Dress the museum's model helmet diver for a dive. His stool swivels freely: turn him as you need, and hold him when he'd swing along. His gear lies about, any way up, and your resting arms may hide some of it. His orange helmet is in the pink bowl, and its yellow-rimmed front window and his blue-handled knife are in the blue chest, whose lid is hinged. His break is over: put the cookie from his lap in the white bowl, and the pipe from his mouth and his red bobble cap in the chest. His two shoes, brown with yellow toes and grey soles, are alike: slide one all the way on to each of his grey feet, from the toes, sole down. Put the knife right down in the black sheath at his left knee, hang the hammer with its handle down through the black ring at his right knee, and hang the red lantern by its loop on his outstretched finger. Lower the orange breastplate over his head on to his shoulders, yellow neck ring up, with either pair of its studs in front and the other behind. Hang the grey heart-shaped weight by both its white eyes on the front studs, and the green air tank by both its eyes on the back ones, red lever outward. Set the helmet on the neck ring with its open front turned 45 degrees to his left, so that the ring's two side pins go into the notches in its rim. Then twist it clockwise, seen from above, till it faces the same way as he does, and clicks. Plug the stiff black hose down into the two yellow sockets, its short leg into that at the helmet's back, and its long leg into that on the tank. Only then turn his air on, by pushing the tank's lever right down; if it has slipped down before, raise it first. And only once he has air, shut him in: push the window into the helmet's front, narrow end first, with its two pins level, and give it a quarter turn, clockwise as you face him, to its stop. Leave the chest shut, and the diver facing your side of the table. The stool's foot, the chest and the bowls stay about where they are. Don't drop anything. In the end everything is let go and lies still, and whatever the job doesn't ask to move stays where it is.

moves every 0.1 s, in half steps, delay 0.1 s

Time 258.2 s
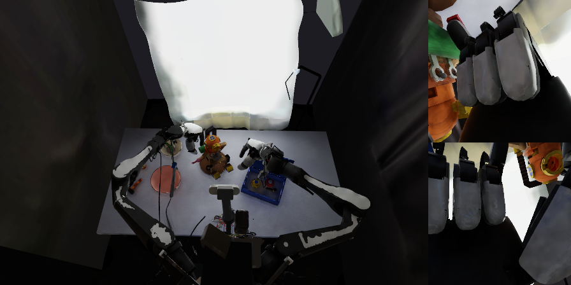C557 R528746385415553495486468406060 L475765415556567452547522585045

L474464528501496496500
L489478517501496496500
L502486507
L504486504
L507488504
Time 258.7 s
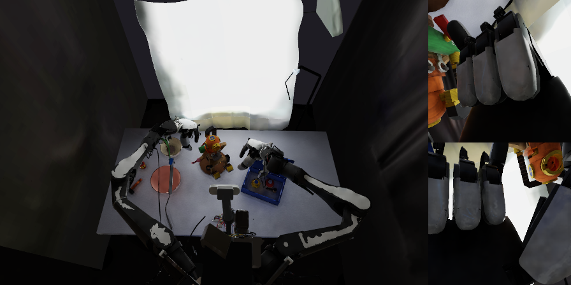C557 R528746385415553495486468406060 L469761418556568453546522586045

L509488505
L504490504
L503494503
L501496501
hold
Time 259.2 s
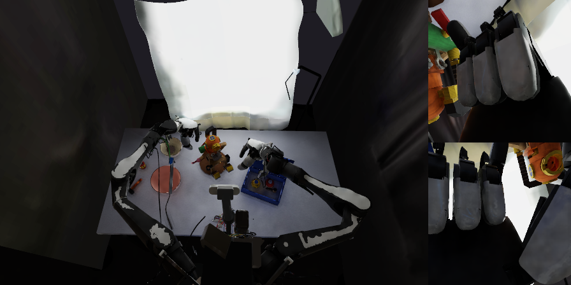C557 R528746385415553495486468406060 L470760418558567453546520586045

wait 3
L485524489507490507500
L468546479512482514500
L463552469511482515500
L453544462518480516500
L453536454523476516500
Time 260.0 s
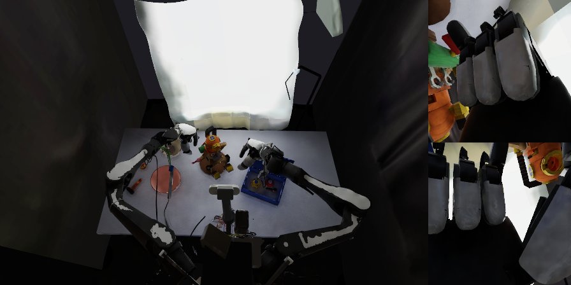C557 R528746385415553495486468406060 L466768415557574465536516592045

L466522460515484511500
L477504454520486508500
L480492451531482507500
L479480434534482513500
L483468433533480514500
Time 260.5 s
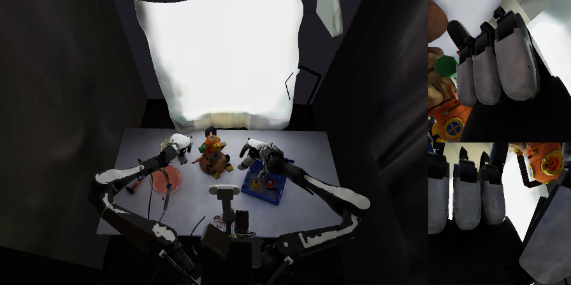C557 R528746385415553495486468406060 L460771403553585493519497598045

L482460437526476516506
L475462439519474523506
L469472439509472525507
L465480438501472525505
L465490435491476527507
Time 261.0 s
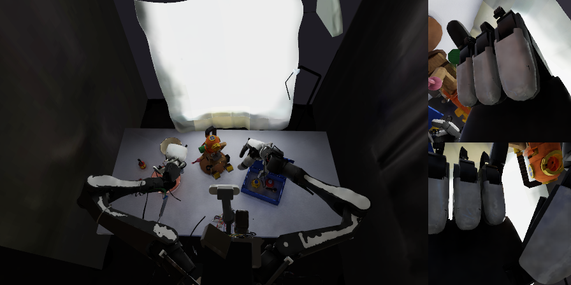C557 R528746385415553495486468406060 L453763391534593514503484599045

L464494436487480529506
L465500435484482529507
L463502434483484528506
L480502457488490516506
L480504457486492515507
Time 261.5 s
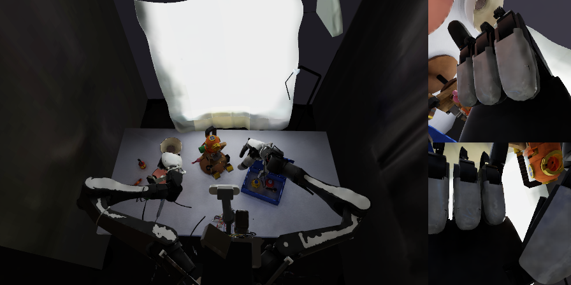C557 R528746385415553495486468406060 L442762376505600506489495599049

L472504447481490523506
L479504458485492516506
L481504458485492513507
L468502449480490522506
L474504460485492516506
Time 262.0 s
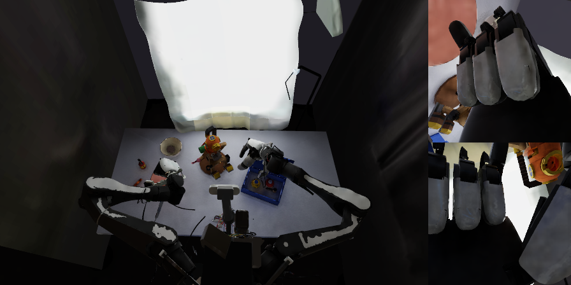C557 R528746385415553495486468406060 L434762365487599491482506598052

L472506463488488516507
L456506456485484522507
L463506463488486519506
L458510472496482516508
L444516475502476518507
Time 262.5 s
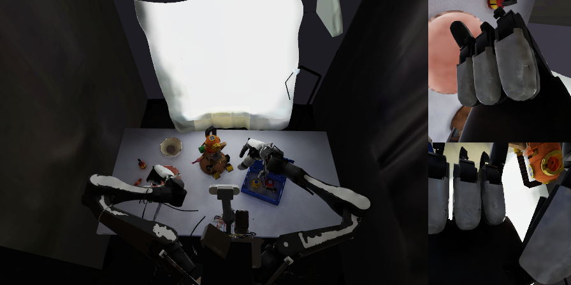C557 R528746385415553495486468406060 L427763357477595481471512595055

L448512479501480517506
L446516491509480514508
L441524500520476511508
L453516500513486509507
L452516508519488506507
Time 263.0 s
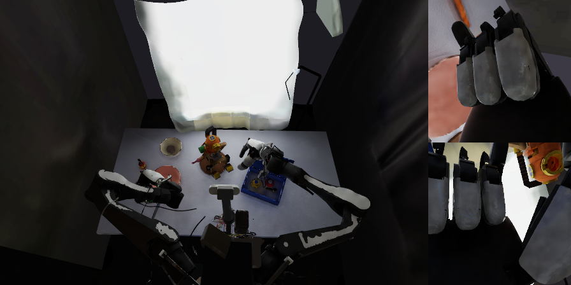C557 R528746385415553495486468406060 L413768354470594485451499587060

L446524518530486503507
L431528521533488503508
L433526525535492500507
L439526528535496494508
L443528526534500490507
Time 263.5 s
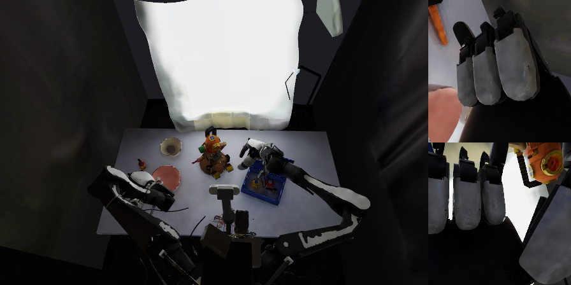C557 R528746385415553495486468406060 L402774360475596509443478579064

L449528523529502483506
L455526519523504481505
L469514510514502488505
L473510505511502488505
L479514508513502480500
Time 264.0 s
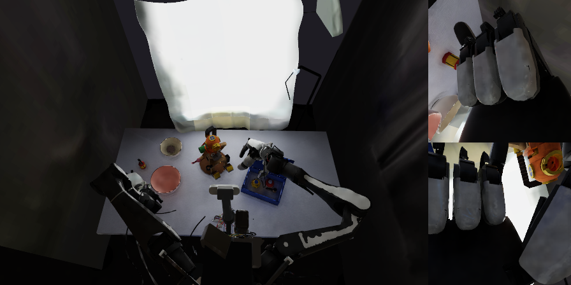C557 R528746385415553495486468406060 L394781365492594532438470573066

L476512505511502483500
L476508502509500484500
L482508499508498480500
L481510496506498479500
L484504499504500490500
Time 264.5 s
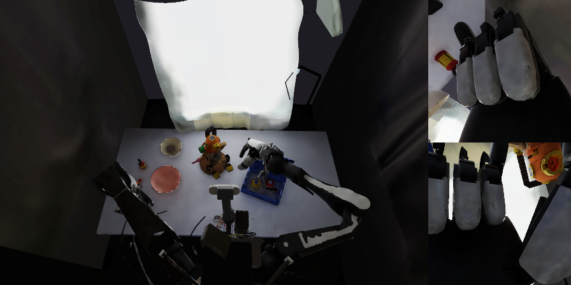C557 R528746385415553495486468406060 L391784365509591541432475569066

L484502496504498487500
L487504496506494476500
L484502494504496481500
L486498498500498494500
L493498499
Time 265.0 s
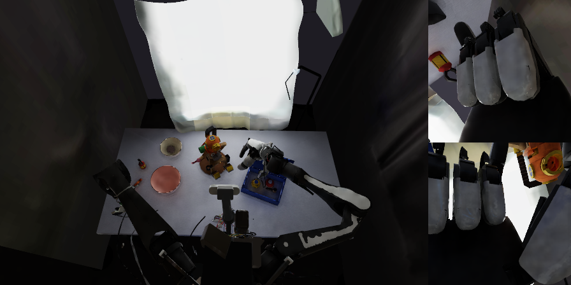C557 R528746385415553495486468406060 L388785364521587546426483566066

hold
hold
hold
L493502505504496487500
L488508508506492473500
L480508506503490470500
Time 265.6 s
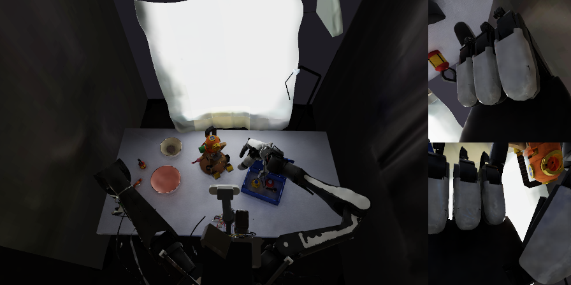C557 R528746385415553495486468406060 L388786365528582549423489563066

L479508508503490470500
L488510510502494480500
L493512507498498493500
L500512506
L505512507
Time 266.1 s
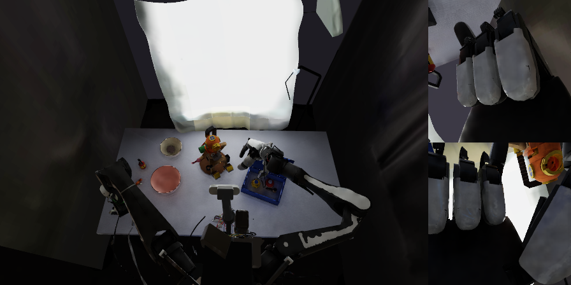C557 R528746385415553495486468406060 L385787368537577552419499559066

L507514507
L509516508
L507510504
L504506501
L503504500501500499460
